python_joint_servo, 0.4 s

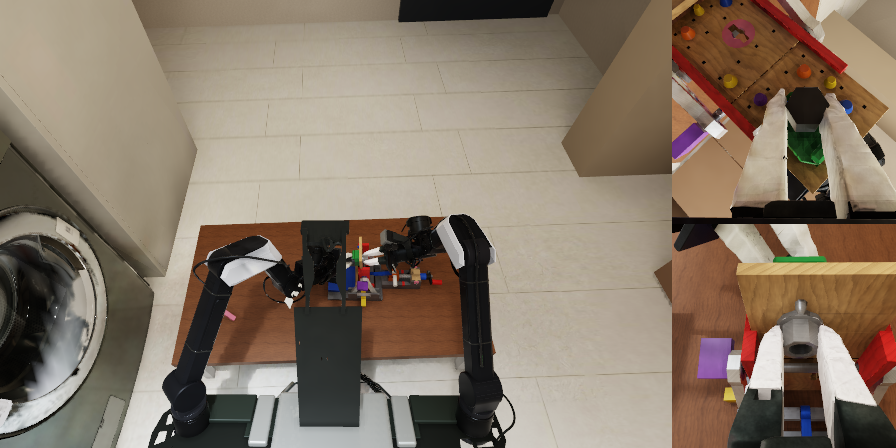R joints 11 113 -68 -5 60 -67, 385 -105 461, 3 94 -35, 100 -3 0, 20. L joints -47 118 -58 -50 9 -102, 384 -40 456, 61 -56 -57, 69 2 72, 22. Camera -175 -26 1455, 57 1 -82, 0 -100 -2
right.servo_j([0.193, 1.965, -1.186, -0.079, 1.045, -1.176])
right.gripper.move(0.020)
left.servo_j([-0.815, 2.064, -1.004, -0.868, 0.160, -1.778])
left.gripper.move(0.022)

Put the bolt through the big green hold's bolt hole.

right.gripper.move(0.000)
left.servo_j([-0.820, 2.070, -1.014, -0.865, 0.164, -1.779])
left.gripper.move(0.000)
